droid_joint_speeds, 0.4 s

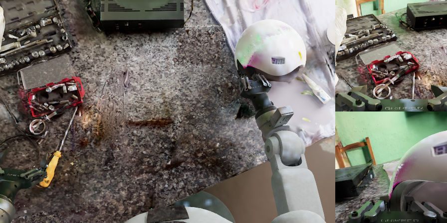R joints -89 71 33 99 31 -2 -12, 500 -278 73, 96 19 -20, 13 -96 -26, 22. L joints 129 -71 -75 -136 -27 31 32, 295 343 165, 77 -22 -60, -27 -96 0, 102. Camera 95 -2 1256, 23 -3 -97, -12 -99 0

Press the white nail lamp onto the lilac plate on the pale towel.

[0.31, 0.06, -0.04, -0.24, -0.02, -0.05, 0.11, 1.00, 0.00, 0.00, 0.00, 0.00, 0.00, 0.00, 0.00, 0.00]
